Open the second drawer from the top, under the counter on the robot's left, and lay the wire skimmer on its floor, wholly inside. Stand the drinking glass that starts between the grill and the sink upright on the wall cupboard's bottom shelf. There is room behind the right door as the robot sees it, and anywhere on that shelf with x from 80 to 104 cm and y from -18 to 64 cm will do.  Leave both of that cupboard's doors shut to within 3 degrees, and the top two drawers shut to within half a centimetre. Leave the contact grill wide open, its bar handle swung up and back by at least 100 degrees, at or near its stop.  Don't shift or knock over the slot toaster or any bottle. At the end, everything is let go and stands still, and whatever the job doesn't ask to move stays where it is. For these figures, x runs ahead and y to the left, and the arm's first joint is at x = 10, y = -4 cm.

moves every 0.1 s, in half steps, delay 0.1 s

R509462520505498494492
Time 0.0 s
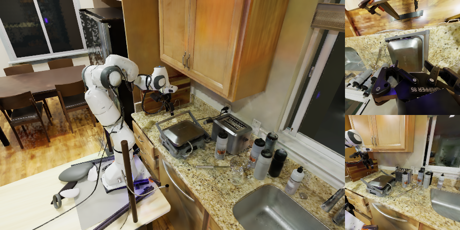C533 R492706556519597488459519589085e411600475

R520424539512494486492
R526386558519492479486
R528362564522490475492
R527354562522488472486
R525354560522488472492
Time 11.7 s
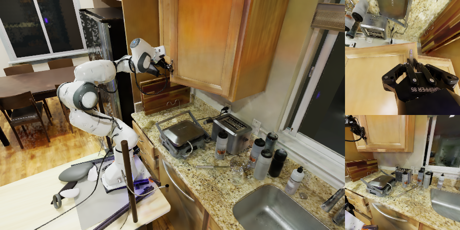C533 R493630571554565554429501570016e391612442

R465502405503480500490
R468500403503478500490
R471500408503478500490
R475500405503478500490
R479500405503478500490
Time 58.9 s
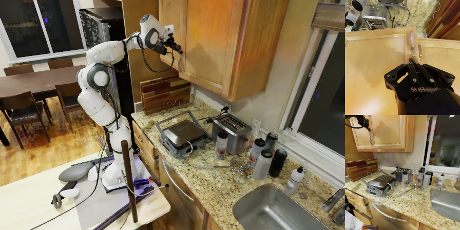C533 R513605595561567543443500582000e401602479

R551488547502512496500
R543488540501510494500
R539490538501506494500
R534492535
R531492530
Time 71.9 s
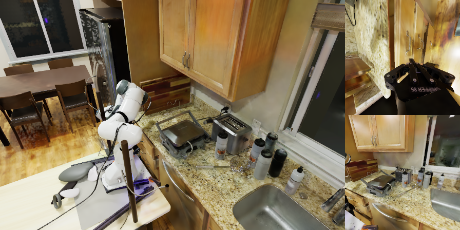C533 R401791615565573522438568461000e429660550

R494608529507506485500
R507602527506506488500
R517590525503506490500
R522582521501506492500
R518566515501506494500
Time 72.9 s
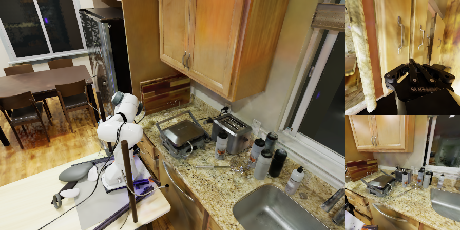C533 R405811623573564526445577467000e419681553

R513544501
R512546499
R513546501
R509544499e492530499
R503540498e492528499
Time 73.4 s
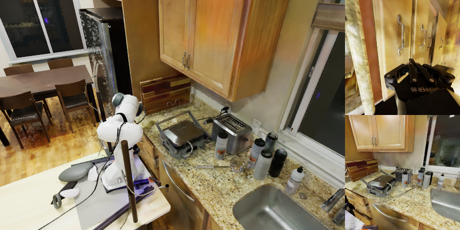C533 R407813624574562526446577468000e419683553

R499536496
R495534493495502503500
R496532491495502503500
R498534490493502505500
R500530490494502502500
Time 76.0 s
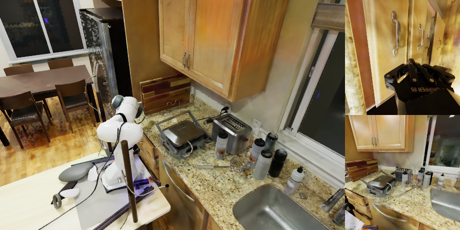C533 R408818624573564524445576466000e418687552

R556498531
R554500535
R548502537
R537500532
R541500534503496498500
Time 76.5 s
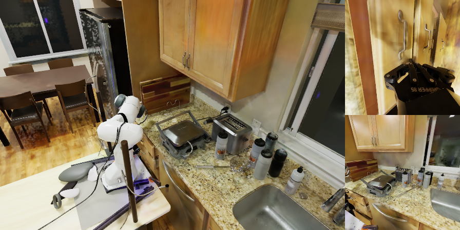C533 R415817626573565522443575466000e422686553

R541500534505496497500
R539500534505496497500
R538502537505496497500
R537502538505494497500e496504501
R535502536505494497500e494504499
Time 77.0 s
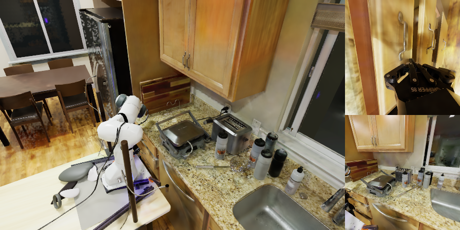C533 R419817628572566521443574466000e424686553

R535500536505496497500
R533498536505496497500
R527498532504496495500
R521498529504498495500
R516498526
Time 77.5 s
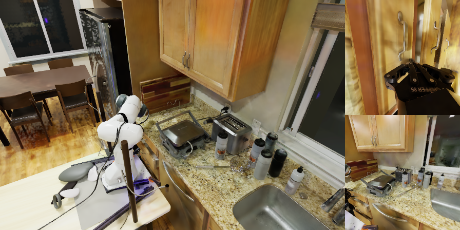C533 R423818630572565522443575466000e425685553

R516498526
R516498526
R516498526
R516498526
R516498526
R516498526
R493504507502498499500
R468512489501498502500
R455516478
R443528454499498506514
R438540433499500506500
R451538437499502506500
R468548430500504507500
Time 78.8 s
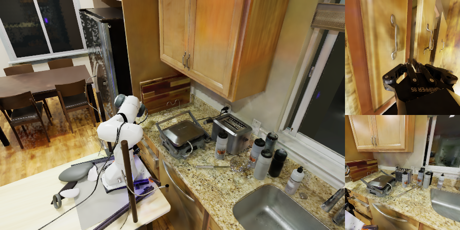C533 R415821624571567523443573463014e422686553

R485552430500504507500
R492556430500504507500
R499556437500504507514
R502550447501502509514
R502544457503502508511e502508499
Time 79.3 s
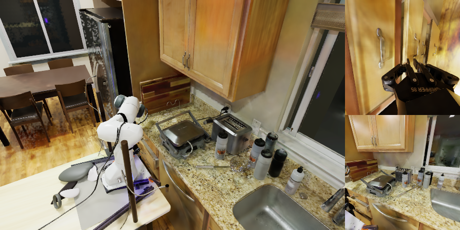C533 R415828613570568520441571462026e422687553

R501538467503500508500e500506500
R499532474505500507500
R494526477506500505500
R491524480505500504500
R492522481505500504500
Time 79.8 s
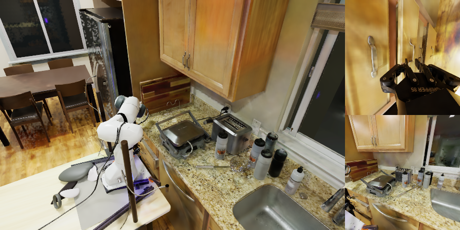C533 R416832608569570519440570461029e423687553

R493522483505500504500
R491522484505500504500
R490520490505500504500
R490518493505500504500
R489516495505500504500
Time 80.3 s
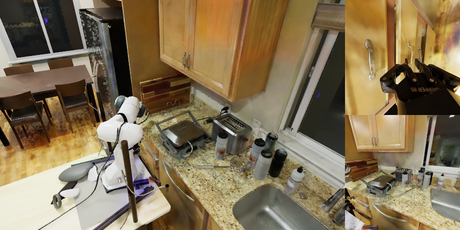C533 R417833606569570518439569461029e423687553

R489516495505500504500
R489516495505498504500
R489516495505500504500
R490514497507498503500
R493512500
R497508502
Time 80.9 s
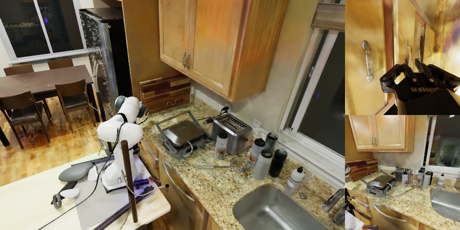C533 R416835605568571519438569463029e423688553

R497502502
R498498504
R499496506
R501496504
R501498504
R501498504
R502498503
R502498503
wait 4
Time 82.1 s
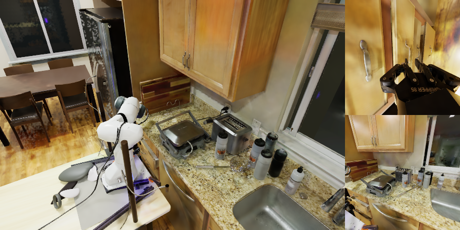C533 R415835605567571521438570463029e423688553

hold
R513512505
R523524508497500500500
R525530512
R524536510
R519540506
R515540504
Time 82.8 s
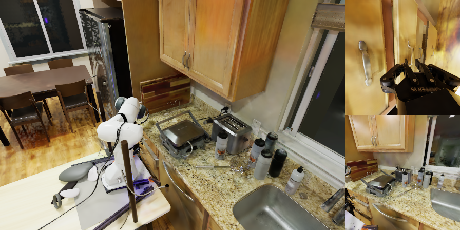C533 R420837607568570521439570464029e423690552

R512538504
R512534504e494526495
R512532504e492524496
R512530504
R510528500
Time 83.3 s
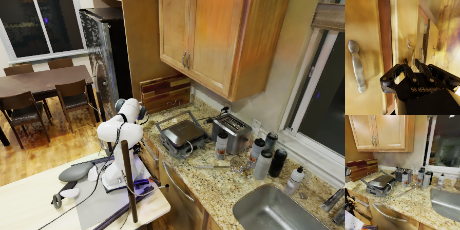C533 R422841608567571522438570464029e423693552

R510522500
R510518500494502499500
R510516500494502499500
R509514499494502499500
R510512498494502499500
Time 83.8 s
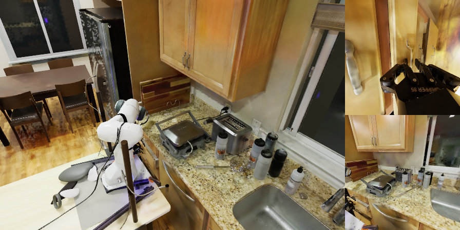C533 R422843608567571522438570463028e423694552

R510512498494502499500
R510512498494502499500
R509510499
R506506498
R503504498
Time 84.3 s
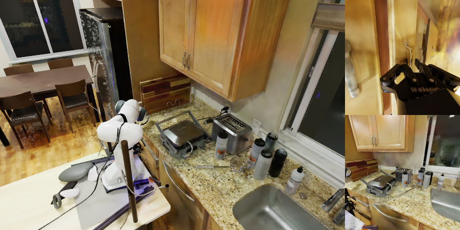C533 R423844609567571521438569462028e423695552

hold
hold
R500498497500502500472
R500498497500502500472
R499498498500500500475
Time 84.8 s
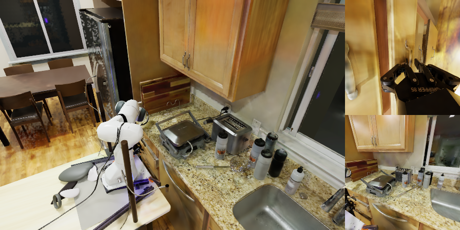C533 R424844609567571520438569462021e423696551

R494498495500500500484
R494498495500500500487
R494498495500500500487
R494498495500500500487
R494498495
R494498495
R494498495
R494498495
R494498495
R494498495
R495498496
R496498498
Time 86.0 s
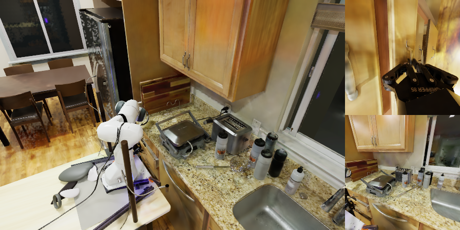C533 R424844609567571520438569462013e423696551

hold
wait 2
R504498502
R486498490
R469498478498500501490
R446498465496500505490
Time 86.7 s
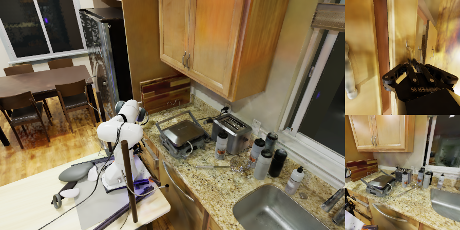C533 R423844608567571520438569462013e422695551

R427500451496500508490
R414500443492500513490
R406500439490500517490
R423500449492502516490e475474503
R423500449491502519490e477474502
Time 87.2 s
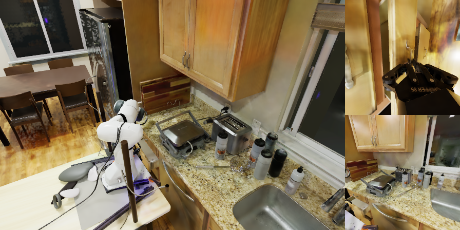C533 R411844601564575518436565459013e420695552

R423500449491502519490
R437500459493500517490
R432500455491502519490
R425500453489502522490
R435500460489502520490
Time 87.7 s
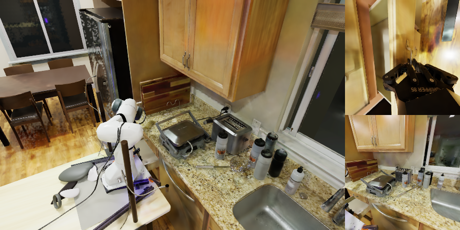C533 R399845593559580514431558457013e417692552

R430500456489500520490
R430500456489500520490e486482500
R434500458489500520490e484482502
R448500468492500516490
R456500472493500515490
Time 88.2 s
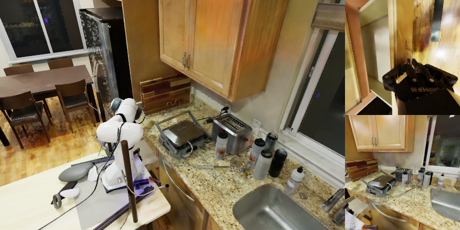C533 R388845586552585510426550455012e415691552

R461500476494500512490
R465500478494500512490
R469500480494500512490
R470500482495500511490
R470500482495500511490e484486499
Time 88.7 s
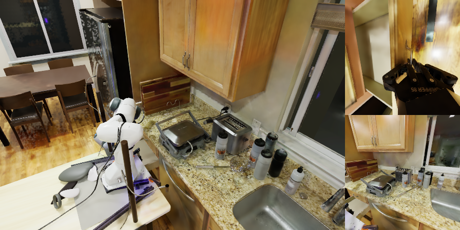C533 R382845583549587508425547454012e414691552

R467500481494500512490e484484499
R465500478492500513490
R466500480492500513490
R471500484492500513490
R476500487492500513490
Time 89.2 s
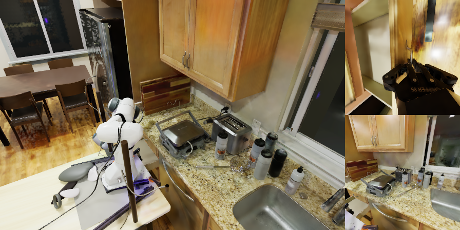C533 R380845581549587508425547454012e412691551

R480500489492500513490
R482500488492502513490
R482500488492502513490
R482500488492502513490
R482500488492500513490
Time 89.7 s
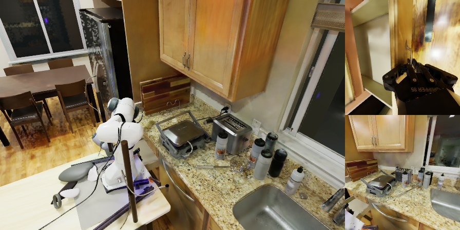C533 R379845581549587508425546454012e411690551

R483500490494502512490
R483500490494502512490
R483502490494502512490
R483502490494502512490
R483502490494502512490
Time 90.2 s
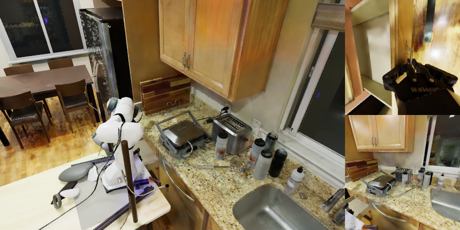C533 R379845581548587508425546453012e410689551

R483502490495504511490
R483502490495506511490
R483502490497506510490
R483502490497506510490
R484502492497506510517
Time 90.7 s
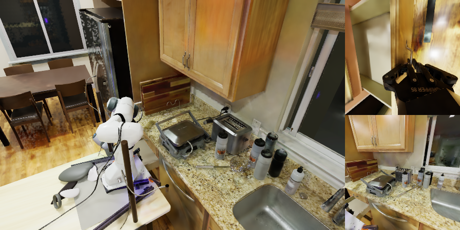C533 R379845581547588508425545451012e410689551

R484502492497506510517
R484502492497506510517
R490500497499508506508
R497496500501510502500
R498496501503510500500
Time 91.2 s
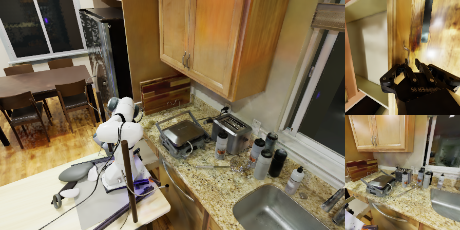C533 R378845580543590506424540449029e412689551

R498496501503510500500
R498496501503510500500
R498496501503510500500
R498496501503510500500
R498496501503510500500
R498496501503510500500
R498496501503510500500
R487472499503510500500
R476450497503510500500
R471408501503510500500
R467364506503510500500
R500500500500500500500
hold
R498510501
R496520501
R494528502
R494530502
R494532502
R494534502
R494536502
R492538503
R491540501
R491542501
R491544501
R491546501
R491546501e517562493
R491546501e541578493
R491546501e566594490
R491546501e564596487
R491546501
R491546501
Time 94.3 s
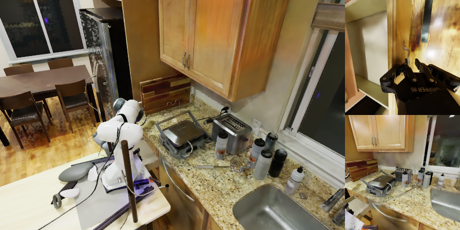C533 R378845580544590506424540449029e420694552

R491546501
R491546501
R491546501
R491546501
R491546501
R491546501
R493548500505500494500
R494548502508500487500
R494548502513500481500
R494548502518500473500e403546480
R495548503518500470500e389544478
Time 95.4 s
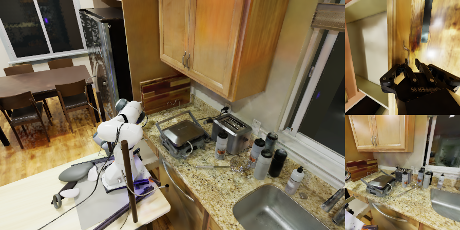C533 R377845579544590506424541450029e421696551

R500548507521498468500
R508548511522496469500
R521550519524492471500
R534550527524492471500
R543550533524492471500
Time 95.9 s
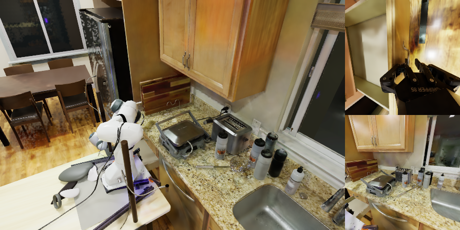C533 R371845576546589504423542451029e414695551

R547550535524492471500
R547550535524492471500
R547550535524492471500
R547550535524492471500
R547550535524492471500
R547550535524492471500
R547550535524492471500
R547550535524492471500
R547550535524492471500
R547550535524492471500
R560544543526492467500
R570540551530492462500
R573540551528492460500
R581536556532492458500e415534477
R587534561532492455500e409530476
R591530563534490454500
R595528565535488453500
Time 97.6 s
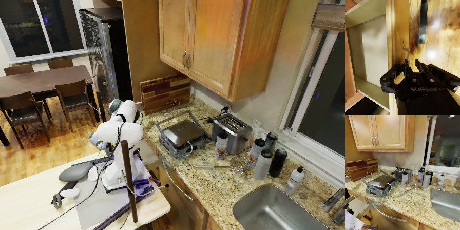C533 R371845576547588503423542453029e412695551

R600526569536486450500
R604524571537486449500
R608522573539486448500e412532472
R608520573538486446500e409530471
R604520571539484448500
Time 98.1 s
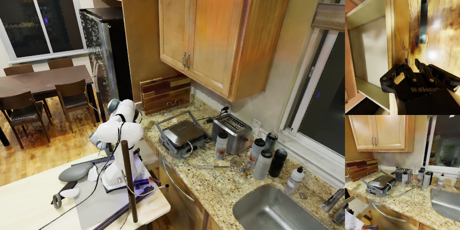C533 R373845577548588502422543454029e410693551

R600520569537484449500
R597520568537482449500
R597520568537482449500
R596520567537482449500
R596520567537480449500
R596520567537480449500
R596520567537480449500
R596520567537480449500e458556478
R596520567537480449500e483570483
R598520566537480449500e507586483
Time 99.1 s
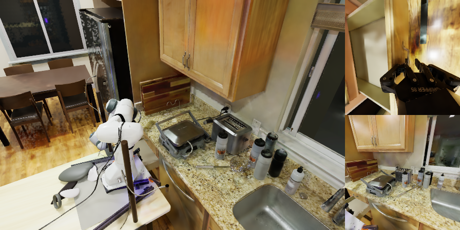C533 R373845577548588502422544455029e409693550

R598520566537480449500
R598520566537482449500
R598520566536482447500
R595520565536482447500
R594520564536482447500
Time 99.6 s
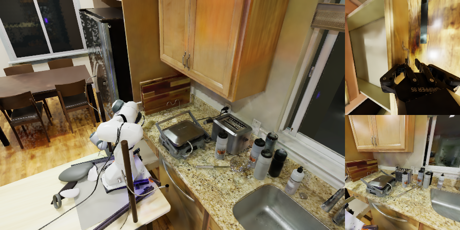C533 R374845577548588502422544455029e416697551

R594520564536482447500
R594520564536482447500
R594520564536482447500
R598512566537480445500
R603504569540480442500
R606492570540480442500
R608480573540480442500e426502489
R611466574540480442500e425488491
R611452574540480442500
R611438574539482441500
R611426574541482440500
R606434581542478441500
